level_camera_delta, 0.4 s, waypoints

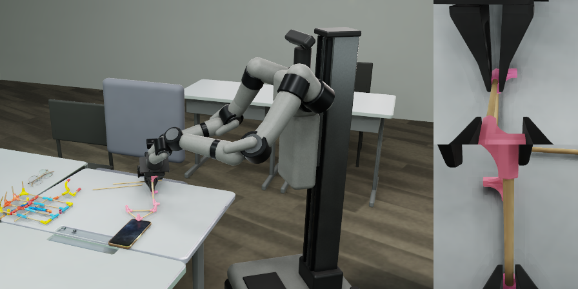R -244 807 1725, 15 50 -85, -98 0 -18, 7. L -230 743 1685, -11 82 56, 98 0 18, 24. Base. Camera 832, 0 34 94, 100 0 0

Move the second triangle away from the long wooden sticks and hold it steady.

R500500500500500500525 L500500500500500500476 B500500500
